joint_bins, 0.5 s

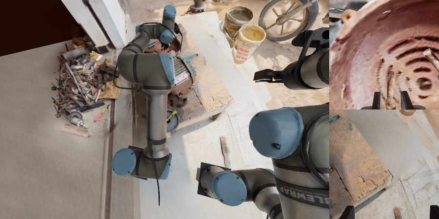R joints -73 -55 -112 -78 84 15, 377 -278 404, 45 0 -89, 1 -100 0, 88. L joints -83 -145 -54 -62 104 48, 858 251 33, 12 23 -97, -64 -73 -25, 27. Camera 52 -15 833, 34 17 -93, 22 -97 -10

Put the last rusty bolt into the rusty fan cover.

128 128 128 128 128 128 255 140 165 102 98 120 58 104
